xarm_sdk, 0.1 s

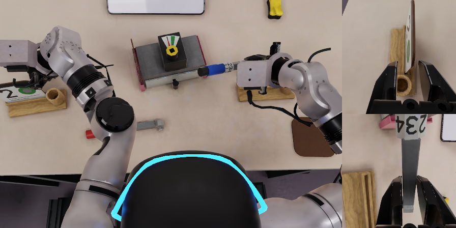R 357 -179 104, 56 37 -74, 80 2 61, 14. L 330 324 113, -11 69 -71, 99 14 -2, 24. Camera 62 15 671, 30 -1 -95, -4 -100 0
right.set_servo_cartesian([357.1, -179.4, 103.6, 140.8, -16.6, 104.3])
right.set_gripper_position(138)
left.set_servo_cartesian([330.3, 323.7, 112.7, -178.1, -44.6, 96.5])
left.set_gripper_position(238)

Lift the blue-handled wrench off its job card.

right.set_servo_cartesian([336.5, -152.5, 101.4, 152.6, -16.0, 97.2])
right.set_gripper_position(0)
left.set_servo_cartesian([330.4, 323.5, 112.8, -178.1, -44.6, 96.5])
left.set_gripper_position(252)
